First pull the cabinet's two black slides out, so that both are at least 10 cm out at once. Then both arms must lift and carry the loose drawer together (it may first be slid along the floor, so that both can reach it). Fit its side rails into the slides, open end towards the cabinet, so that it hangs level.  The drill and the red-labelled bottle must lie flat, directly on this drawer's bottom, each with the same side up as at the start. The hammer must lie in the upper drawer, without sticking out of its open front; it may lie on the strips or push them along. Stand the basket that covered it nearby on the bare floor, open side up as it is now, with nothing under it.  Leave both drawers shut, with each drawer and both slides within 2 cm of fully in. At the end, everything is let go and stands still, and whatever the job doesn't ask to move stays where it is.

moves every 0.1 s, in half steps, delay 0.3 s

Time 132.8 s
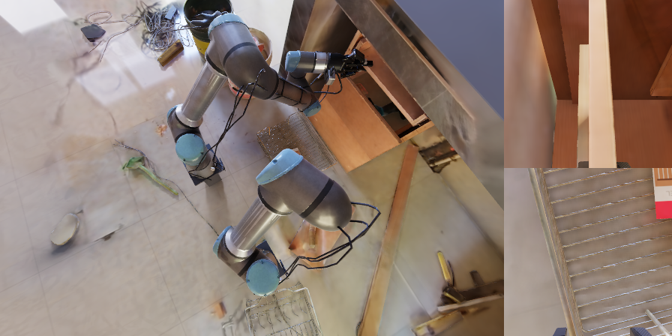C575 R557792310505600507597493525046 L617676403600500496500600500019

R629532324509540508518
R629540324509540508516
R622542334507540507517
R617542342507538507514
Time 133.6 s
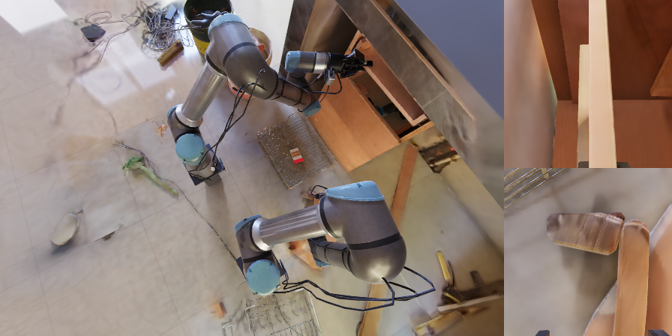C575 R588797271503599512600498493068 L617676403600500496500600500019

R517506478
R507504490
R503502495
hold
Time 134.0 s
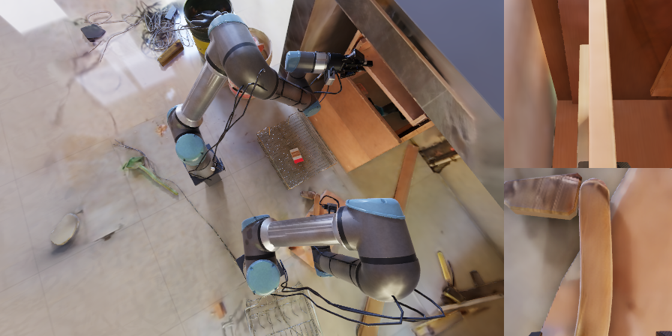C575 R596800259503599514599500484077 L617676403600500496500600500019

hold
hold
hold
hold
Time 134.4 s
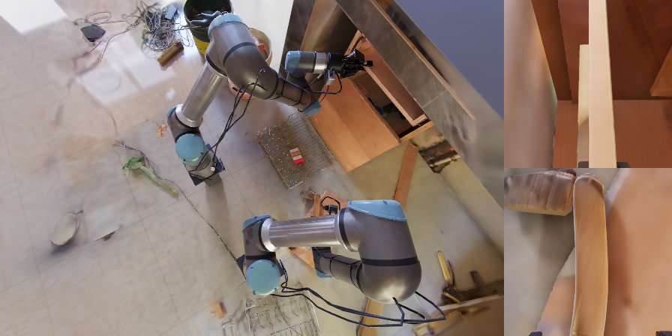C575 R597801258503599514599500483077 L617676403600500496500600500019

R501514510 L489500495
R502530518 L477500487
R505558537 L454500475
R507580550 L437500465
R510594554 L417500455
R510600554500502500500 L404500446
R506596545 L394500442
R504590534 L389500439
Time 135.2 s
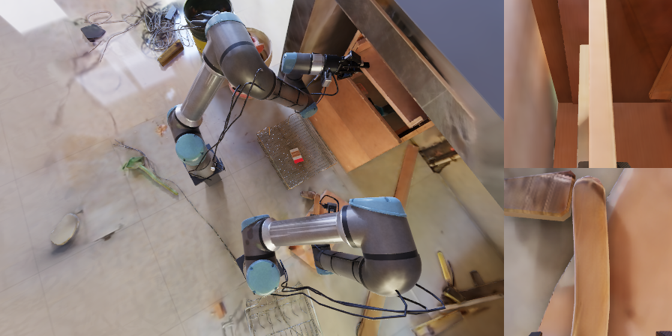C575 R598807261503599514599500483077 L612676400600500496500600500019

R503578524 L388500438
R501570517 L386500437
R501550510 L386500437
R500532507 L385500438
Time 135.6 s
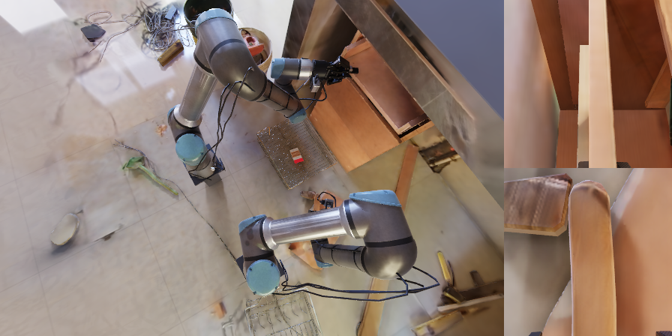C575 R599818267503599514598500482077 L600676393600500496500600500019

R501518503500500500460 L385500438
R501510503500500500460 L383500437
R500504500500500500460 L385500438
L385500438
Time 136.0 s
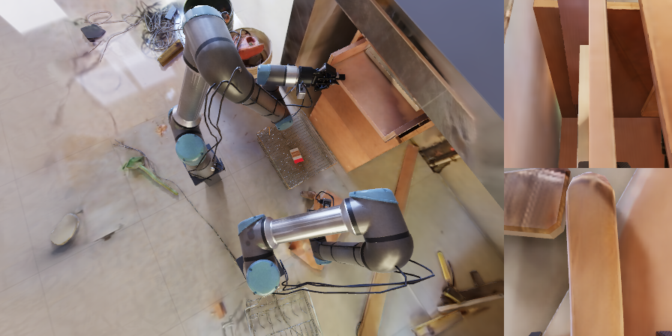C575 R599825268503599514598500482077 L586676385600500496500600500019

R500500500500500500460 L385500438
R500500500500500500460 L385500438
R500500500500500500460 L385500438
R500500500500500500460 L385500438
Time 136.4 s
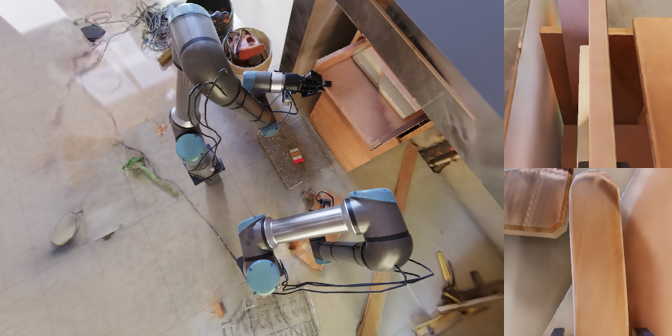C575 R599826269503599514598500482046 L573676377600500495500600500019

R500500500500500500460 L393500444
L402500449
L421500460
L436500470
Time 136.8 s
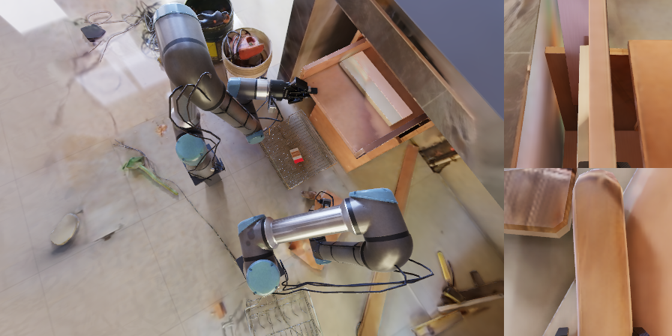C575 R599826269503599514598500482043 L559676369600500495500600500019

L457500481
L473500490
L485500497
L493500500
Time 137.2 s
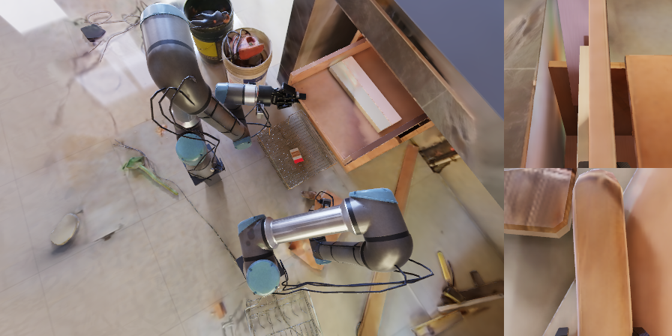C575 R599826269503599514598500482043 L549676364600500495500600500019

L496500502
L499500504
L499500504
L499500504
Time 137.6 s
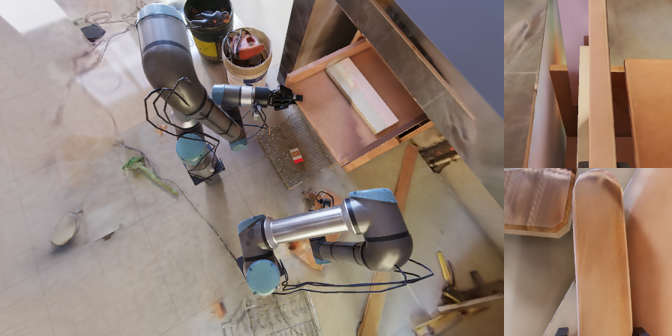C575 R599826269503599514598500482043 L546676362600500495500600500019

R500482500
R500466500 L501500503
R500442500
R499422497
R503404495500496500490
R507392490500494500490
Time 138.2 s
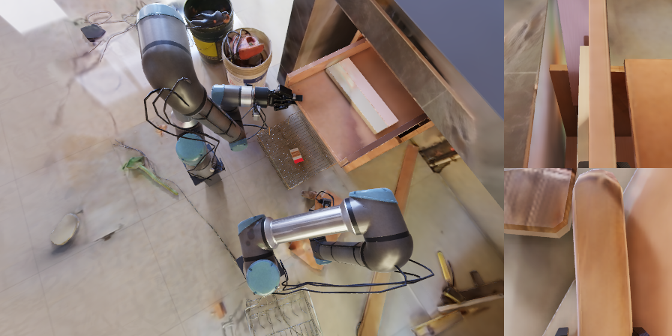C575 R599824269503599514598500482043 L546676362600500495500600500019

R517370482500486500490
R525350473500480500490
R529332467500474500490
R534320463500472500490
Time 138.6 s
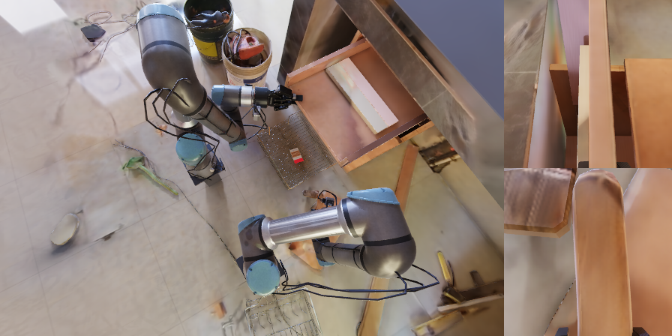C575 R599814268503599514599500483043 L546676362600500495500600500019

R534314460500470500490
R535310458500470500490
R535308458500468500490
R538306458500468500490
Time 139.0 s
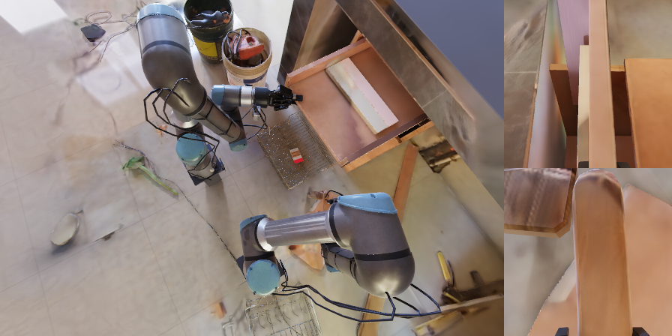C575 R603795265501599514600500493043 L546676362600500495500600500019

R538306461500468500490
R537306462500468500490
R537304467500468500490
R536304471500468500490
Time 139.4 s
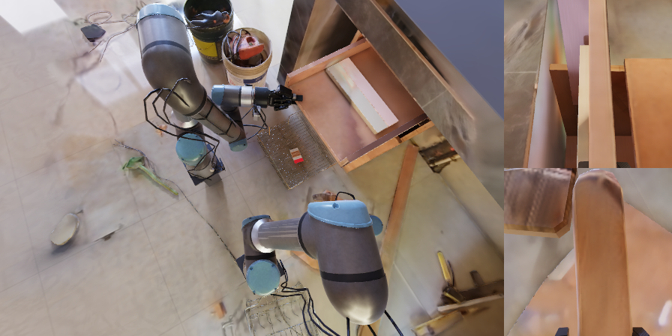C575 R608772260499599514600500506043 L546676362600500495500600500019

R534304477500468500490
R532304480500468500490
R532304488501468498490
R529304493501468498490
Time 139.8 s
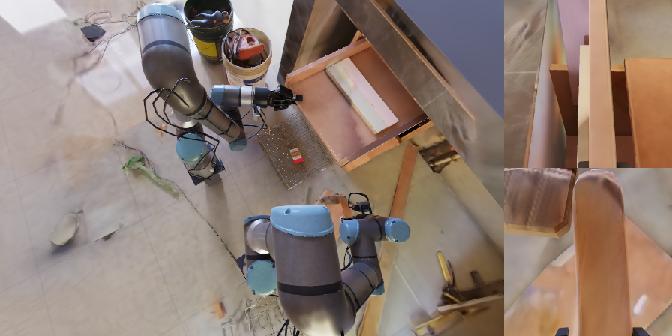C575 R613749256497599514598500519043 L546676362600500495500600500019

R529304500501468498490
R527304506500468500490
R526304515500468500490
R523304523500468500490
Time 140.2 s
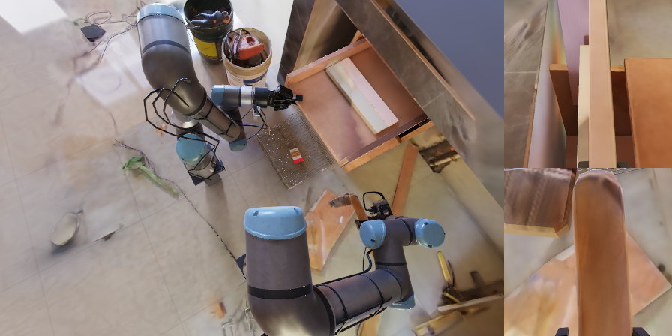C575 R617726254496599514595500532043 L546676362600500495500600500019

R520304532500468500490
R520304539500468500490
R518304545500468500490
R517306550500468500490
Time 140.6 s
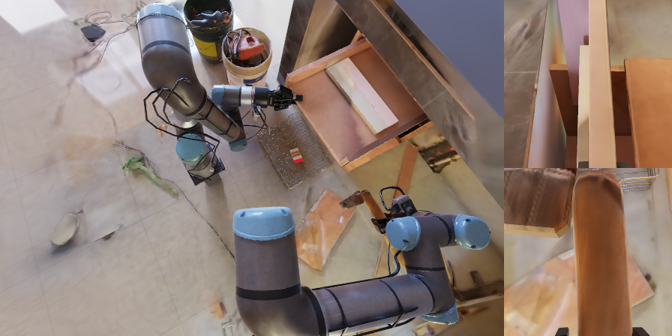C575 R620703256494599513590500545043 L546676362600500495500600500019

R516308552500468500490
R515310553500468500490
R513326549500472500490
R512342547500474500490
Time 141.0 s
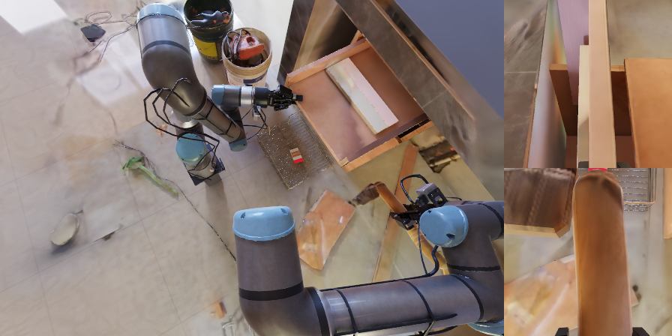C575 R623679261492599512583500556043 L546676362600500495500600500019

R509374537500480500490
R506400528500484500490
R502434518500488500490
R501460510500492500490
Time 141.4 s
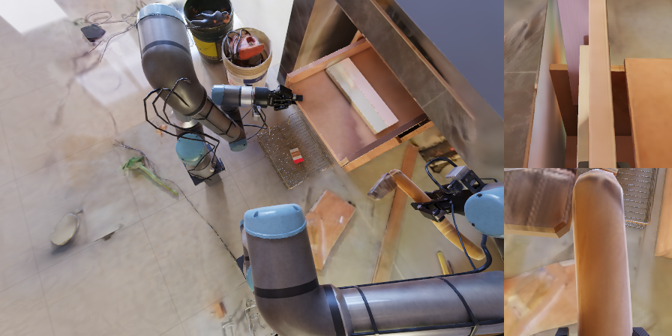C575 R625658267491599511575499566043 L546676362600500495500600500019

R499478504
R499490502
R500494500
hold
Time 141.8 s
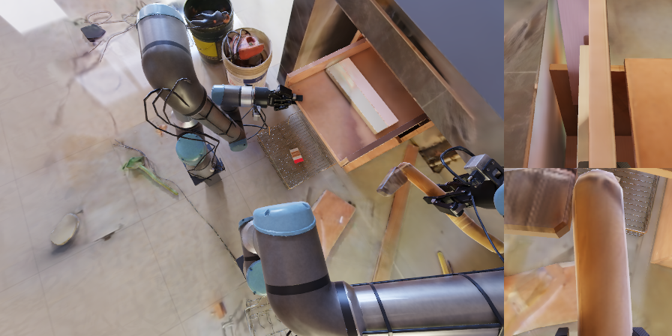C575 R626649270490599511572499570043 L546676362600500495500600500019

hold
hold
hold
hold
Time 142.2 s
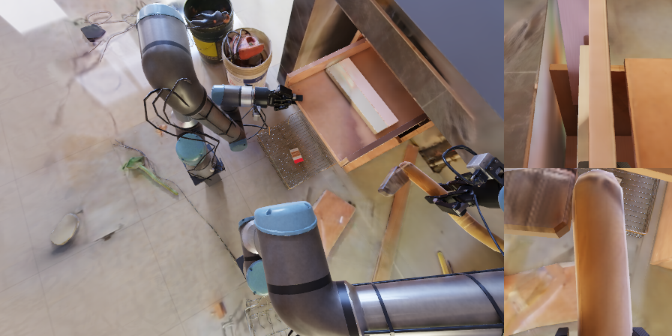C575 R626648270490599511571499570043 L546676362600500495500600500019

R491502521
R482502541501502498490
R464502587502502497490
R449502624503500495490
R433500662506500494490
R422498686507500493490
R417498702507500493490
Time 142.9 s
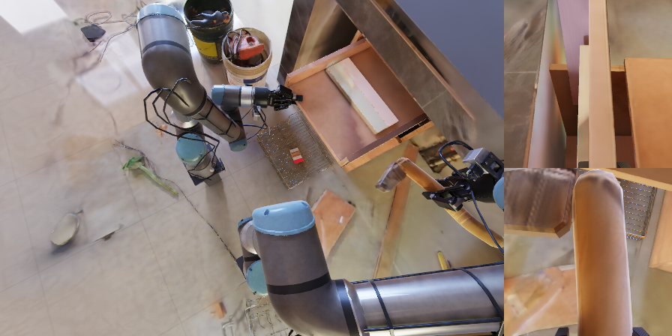C575 R624648275491599511571499570043 L546676362600500495500600500019

R413500711507500493490
R411500714508500491490
R410498719508500491490
R409498718508500491490
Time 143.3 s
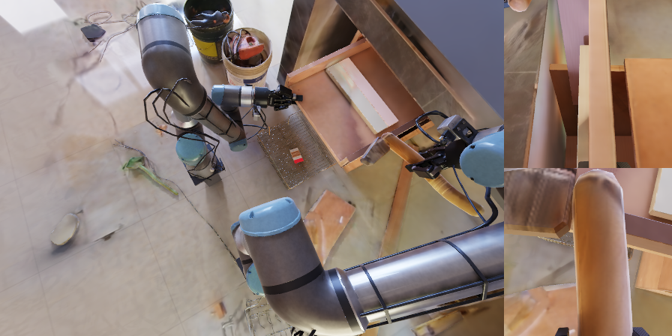C575 R615648295493599513571496570043 L546676362600500495500600500019

R407498719508500491490
R407498719510500492490
R409498720507500493490
R411500714507500493490
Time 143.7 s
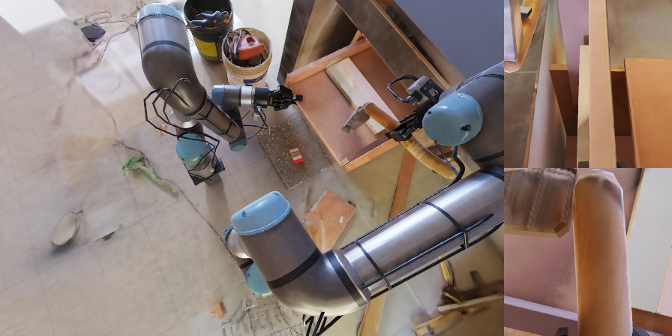C575 R605648321496599516571491570043 L546676362600500495500600500019

R414504709507500493490
R434516675506500494490
R451526643506500494490
R475544603505500496490
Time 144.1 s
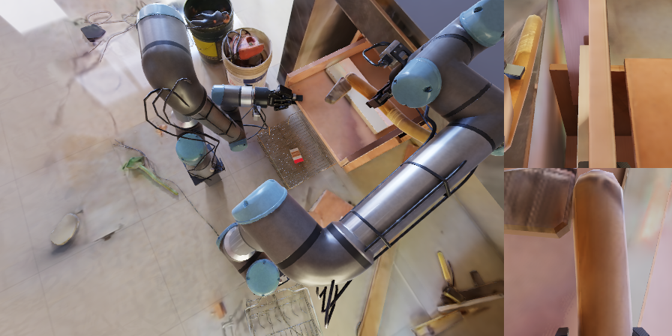C575 R594648347499598519570487570043 L546676362600500495500600500019

R495558573
R509572552
R517582535
R518576524
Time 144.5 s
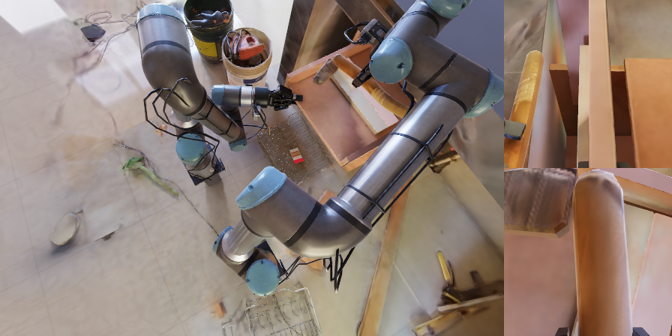C575 R588651366502598521570484570043 L546676362600500495500600500019

R514566514
R511554509
R507546504
R505532503
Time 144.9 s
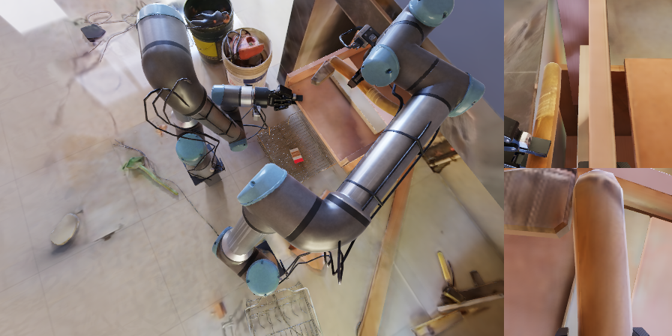C575 R589660370502598522570483569043 L546676362600500495500600500019

R503520502
R502510501
hold
hold
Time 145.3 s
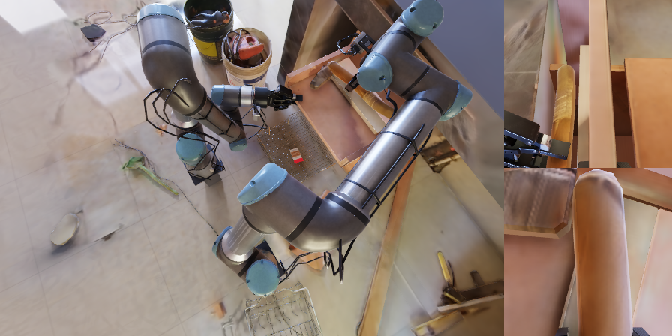C575 R590665371502598522570483569043 L546676362600500495500600500019

hold
hold
hold
hold
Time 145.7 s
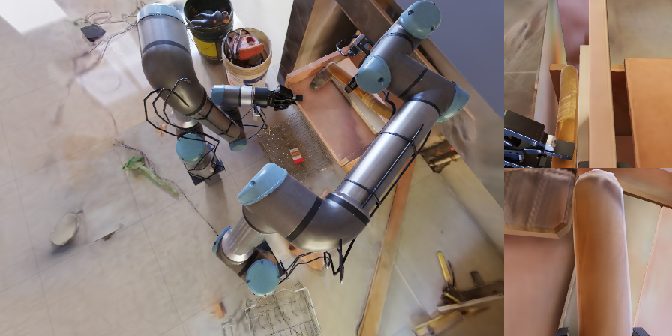C575 R590667371502598521570483569043 L546676362600500495500600500019

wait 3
R500502500
R500506500
R500506500500500500520
R500504500500500500520
R500504500500500500520
R500502500500500500520
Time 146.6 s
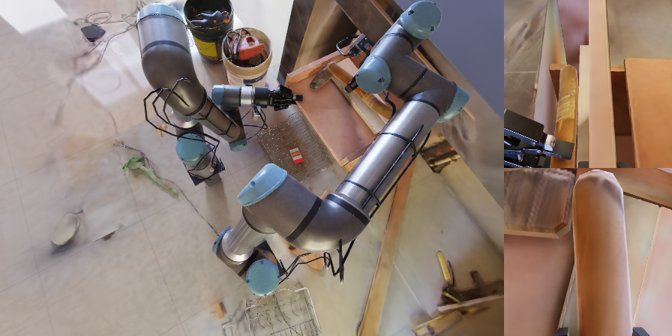C575 R590666371502598522570483569043 L546676362600500495500600500019

R500500500500500500518
hold
R501486496
R500468493
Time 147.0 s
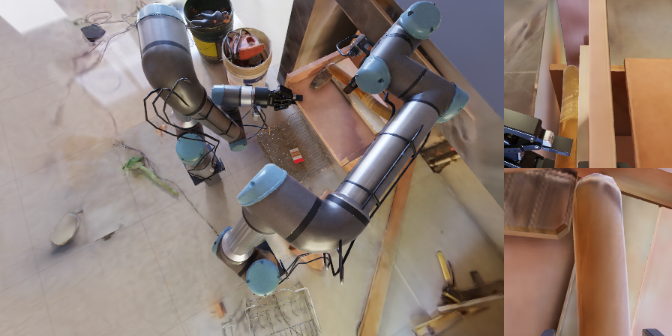C575 R590667371502598522570483569062 L546676362600500495500600500019

R497434483
R495402475
R480386451
R464378431
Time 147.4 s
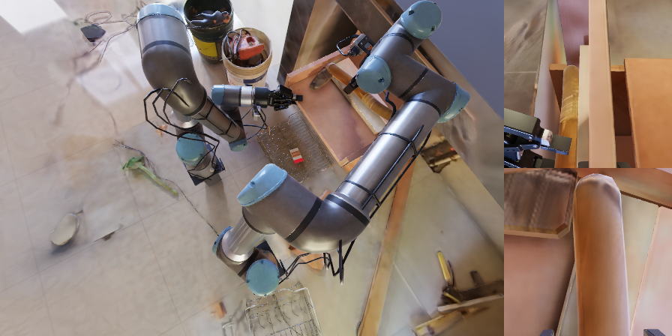C575 R590665371502598522570483569063 L546676362600500495500600500019

R449394411
R436412400
R441436408
R447458421
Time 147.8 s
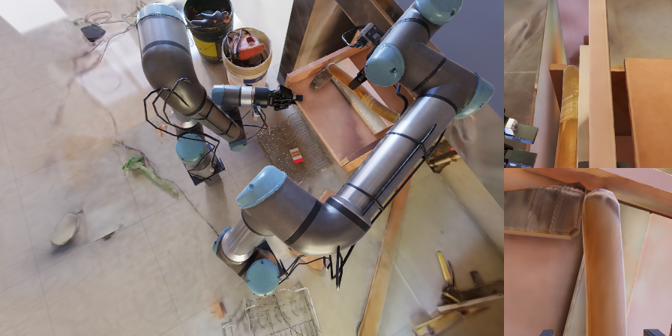C575 R588653366502598522570483569063 L546676362600500495500600500019

R463474447
R477486466
R488492482
R492496490
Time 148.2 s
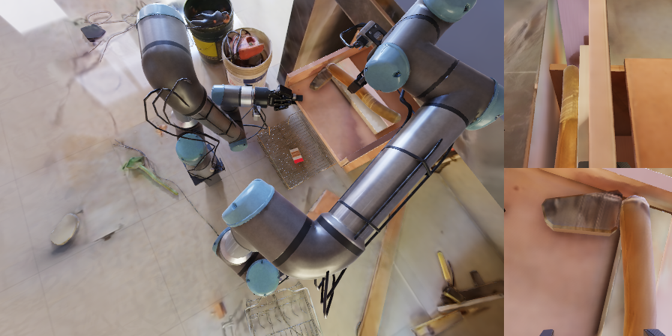C575 R582644355502597522570482569063 L546676362600500495500600500019

R496498495
R498500496
hold
hold
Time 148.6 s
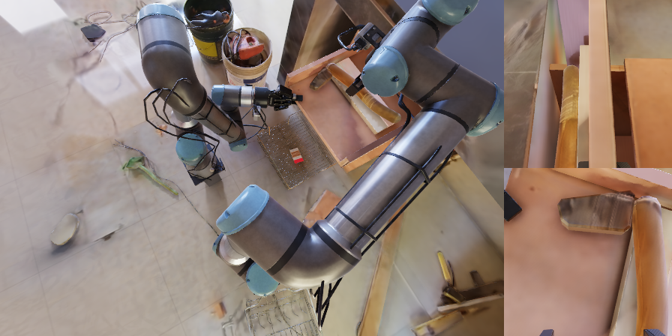C575 R580643353502597522570482569063 L546676362600500495500600500019

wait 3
L513500509
L525500517
L549500530
L569500541
L590500552
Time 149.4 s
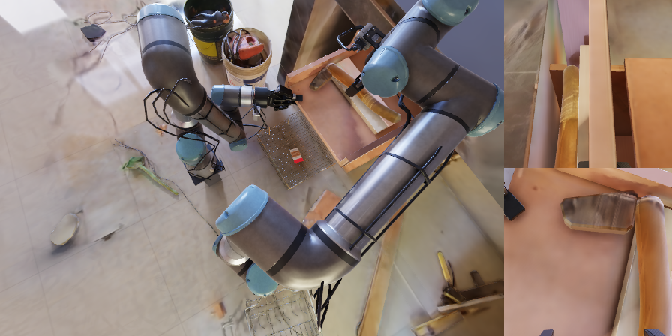C575 R579643352502598522570483569063 L547676362600500495500600500019

L605500562
L616500567
L621500571
L624500573
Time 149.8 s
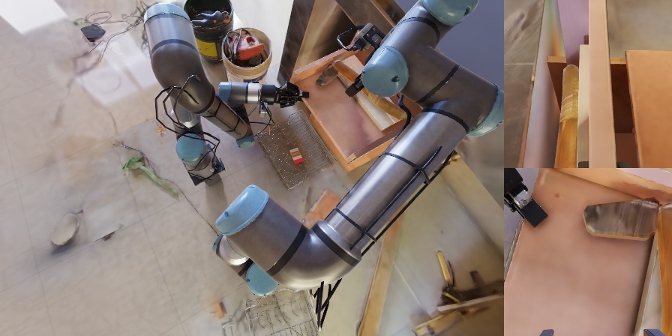C575 R579643352502598522570483569063 L554676367600500496500600500019

L626500574
L626500574
L626500574
L626500574
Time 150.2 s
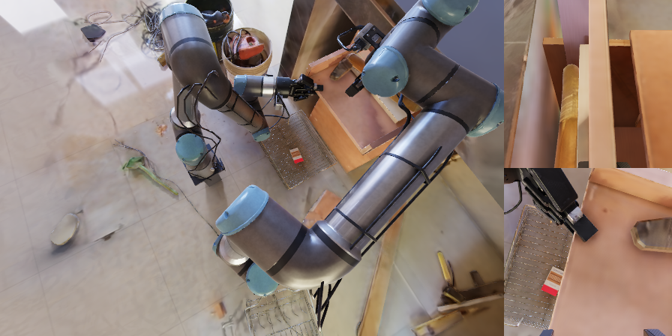C575 R579643352502598522570483569063 L568676375600500496500600500019

L626500574
L626500574
L626500574
L624500573
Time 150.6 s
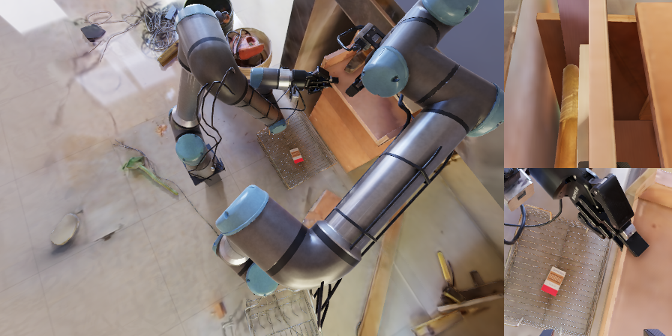C575 R579643352502598522570483569063 L583676384600500496500600500019

L621500571
L609500563
L595500556
L577498544
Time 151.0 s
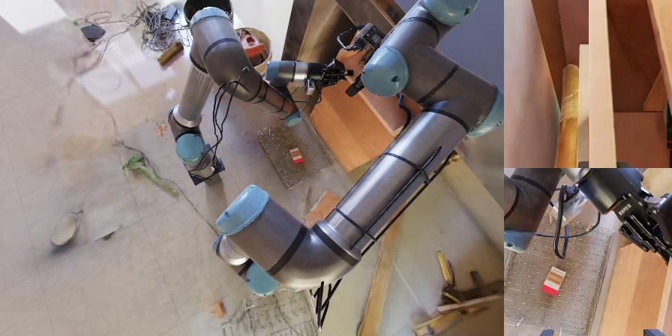C575 R579643352502598522570483569063 L598676392600500496500600500019

L561498535
L547498526
L538498523
L528498516
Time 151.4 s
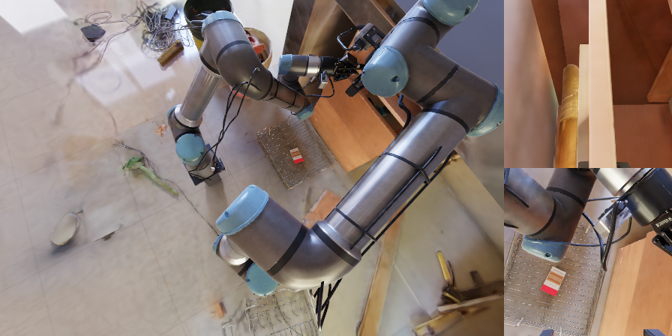C575 R579643352502598522570483569063 L610676399600500496500600500019

L517498511
L510498507
L505498503
hold
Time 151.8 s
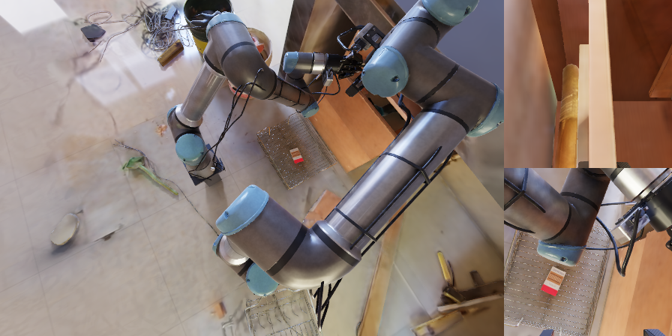C575 R579643352502598522570483569063 L615676402600500496500600500019

L502498501500500500530
L499498502500500500530
L499498502500500500530
L497500501500500500530
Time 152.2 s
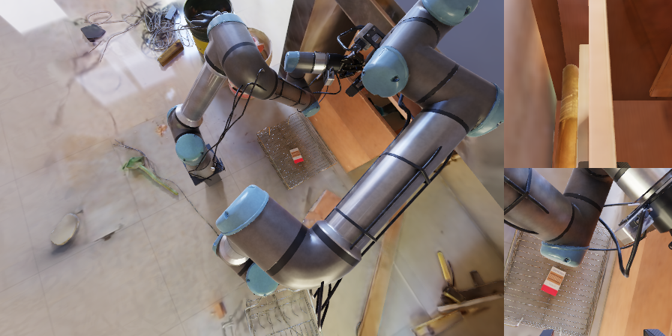C575 R579643352502598522570483569063 L616676402600500496500600500019

L497500501500500500525
L498500499500500500508
hold
hold
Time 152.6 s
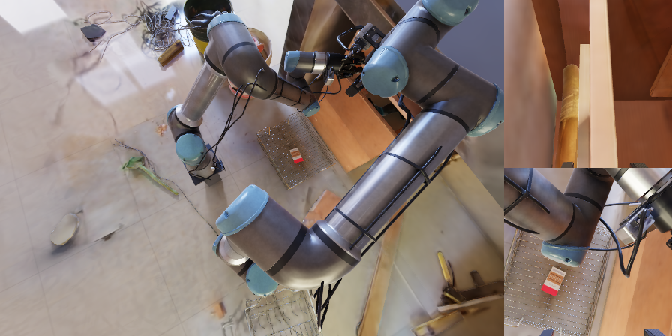C575 R579643352502598522570483569063 L616676403600500496500600500044

L481500499
L463500502
L424500502
L391500505
L370500505
L357500506
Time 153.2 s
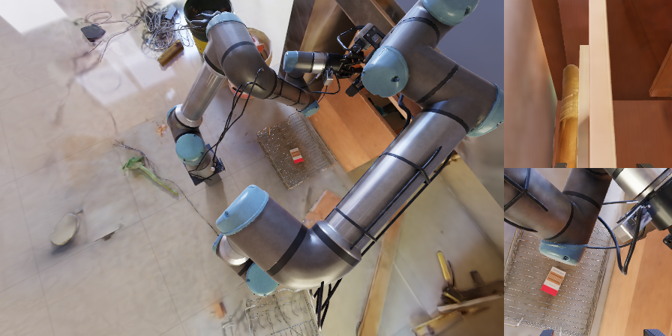C575 R579643352502598522570483569063 L614676402600500496500600500049

L372500504
L392500503
L427500502
L457500500
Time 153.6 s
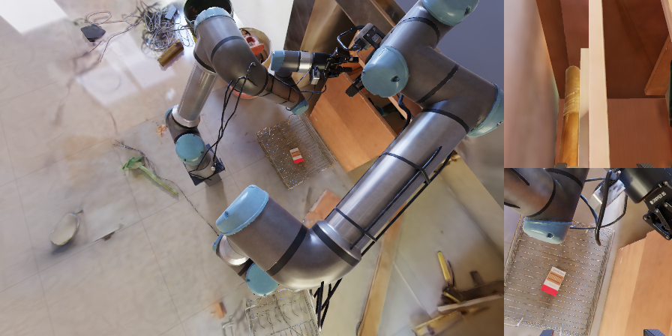C575 R579643352502598522570483569063 L600676403600500496500600500049

L477500499
L490500501
L496500499
hold
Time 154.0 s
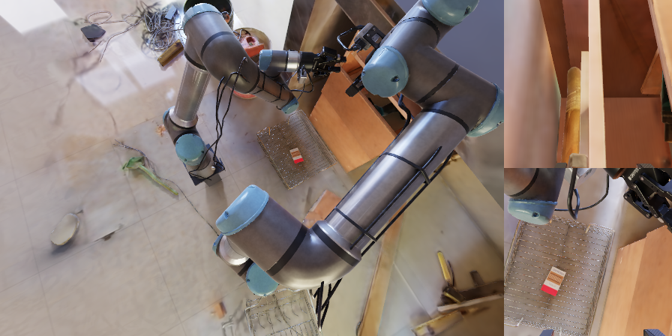C575 R579643352502598522570483569063 L590676403600500496500600500049

hold
hold
hold
hold
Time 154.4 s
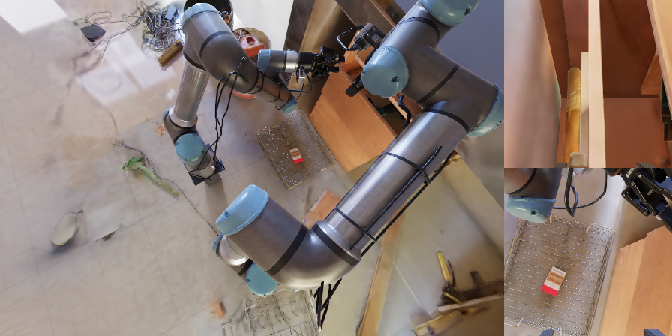C575 R579643352502598522570483569063 L589676403600500496500600500049

hold
hold
hold
hold
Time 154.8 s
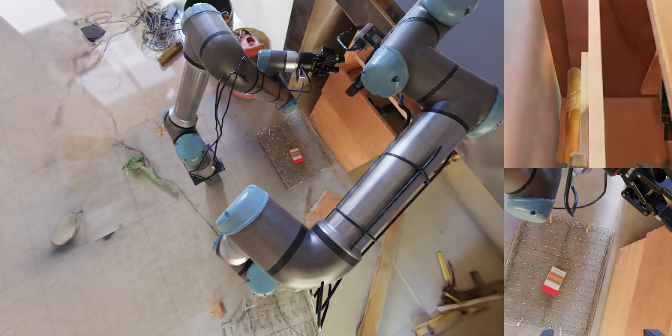C575 R579643352502598522570483569063 L589676403600500496500600500049

hold
hold
hold
hold
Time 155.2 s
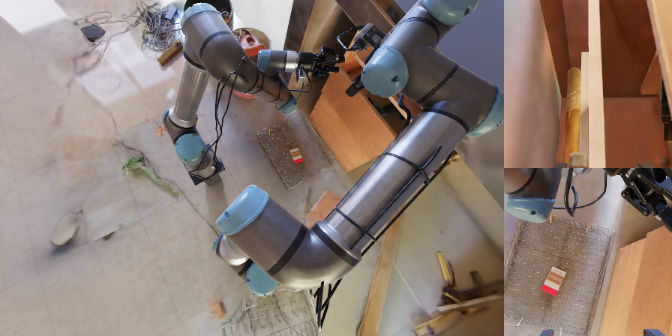C575 R579643352502598522570483569063 L589676403600500496500600500049

hold
